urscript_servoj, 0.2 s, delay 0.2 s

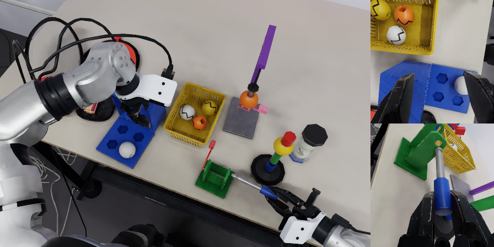R joints -31 -48 26 57 25 -69 69, 301 -149 76, 31 90 -32, 72 0 70, 16. L joints -93 62 -79 14 -30 43 -77, 329 145 149, 13 -29 -95, -98 -17 -9, 51. Camera 74 -59 687, 43 21 -88, 44 -90 0
servoj([-0.5328, -0.8431, 0.4560, 0.9947, 0.4336, -1.1994, 1.2121]) # right
rq_move(207) # right
servoj([-1.6234, 1.0736, -1.3794, 0.2364, -0.5256, 0.7572, -1.3357]) # left
rq_move(101) # left

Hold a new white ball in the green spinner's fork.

rq_move(255) # right
servoj([-1.5303, 1.2391, -1.4205, 0.0904, -0.4594, 0.4262, -1.4203]) # left
rq_move(98) # left
